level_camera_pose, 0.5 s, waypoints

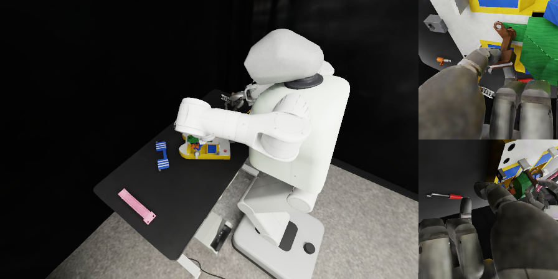R 138 826 1014, -37 87 -32, 67 1 -74, 15, tips -42 -84 194, -41 -105 194, -24 -79 96, -4 -83 91, 16 -88 80. L 1 836 806, 22 96 16, -62 1 79, 12, tips -40 84 193, -41 103 193, -25 76 100, -5 79 94, 14 83 85. Camera 935, 0 74 67, 100 0 0
R535707503463587468567501426015t500500500i500500500m500500500r500500500l500500500 L500709451522596516438501579012t500500500i500500500m500500500r500500500l500500500

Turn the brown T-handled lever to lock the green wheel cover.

R535707503463587468567501426016 L500709452525596510457501590000
